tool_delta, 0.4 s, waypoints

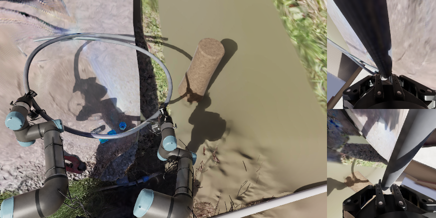R 204 1265 730, -6 32 95, -50 -83 25, 28. L -579 1232 726, -18 53 83, -76 46 -46, 28. Camera 1835, 14 86 49, 99 -16 0

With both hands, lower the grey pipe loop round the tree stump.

R470499478497493501472 L495464496507497502472
